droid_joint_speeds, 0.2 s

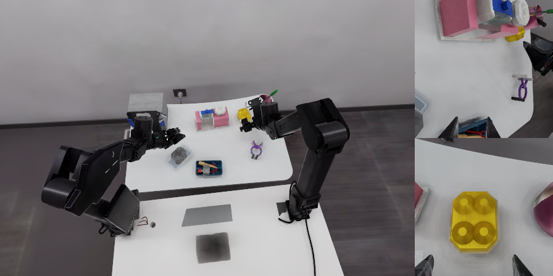R joints 10 108 40 25 -6 -8, 411 -220 63, 67 22 -70, 32 -95 1, 63. L joints -20 89 35 11 30 -40, 306 89 143, 38 -70 -60, -7 -67 74, 21. Camera -115 12 931, 46 -3 -89, -10 -100 -2

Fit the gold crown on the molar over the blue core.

[0.00, 0.00, 0.00, 0.00, 0.00, 0.00, 0.27, 0.25, -0.08, -0.05, 0.31, 0.17, 1.28, 0.75]
